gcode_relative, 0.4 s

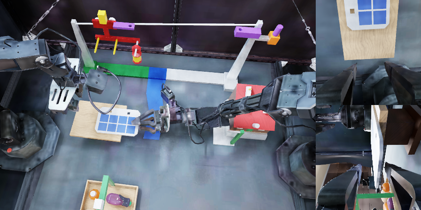R 66 107 94, -20 98 -1, 2 0 -100, 32. L 77 268 192, -1 -11 -99, -100 1 1, 38. Camera -230 25 838, 44 2 -90, 9 -100 2

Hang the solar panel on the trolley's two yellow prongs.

T1 G91 G1 X0.2 Y0.2 Z0.0 A0.3 B0.0 C-0.1 S17.5
T2 G91 G1 X-0.2 Y-0.5 Z0.0 A0.0 B0.0 C0.0 S38.1
